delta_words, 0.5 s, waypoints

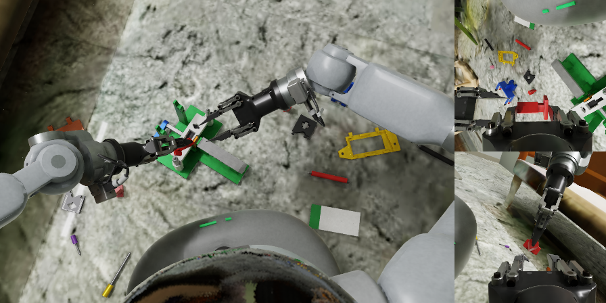R -46 868 260, -86 38 -33, -48 -44 76, 39. L -103 885 233, 65 69 31, -69 71 -12, 49. Camera 1261, 0 97 24, 100 0 0

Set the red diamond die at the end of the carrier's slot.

R left 44 down 16 near 19 tipnear 6 ccw 4 tipleft 1 close 1 L right 1 up 2 away 1 tipaway 0 close 44
